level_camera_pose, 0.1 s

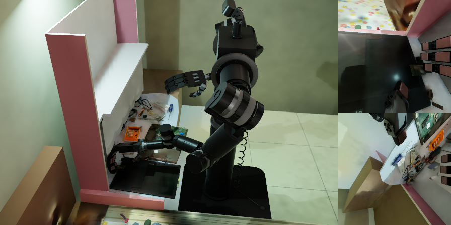R 121 1184 1976, -40 67 -62, -88 -9 46, 117, tips -36 86 166, 67 209 226, 63 236 201, 63 256 169. L -242 1326 1393, -27 78 56, 79 -15 59, 89, tips -29 -95 161, 9 -186 190, -4 -213 169, -4 -230 138. Camera 1361, 0 56 83, 100 0 0
R530796744460567438412491546117t500500500i500500500m500500500r500500500 L440832598473578556579485559089t500500500i500500500m500500500r500500500

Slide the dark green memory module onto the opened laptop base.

R530796744460567438412490546117t501500500 L440831598473578556579485559088
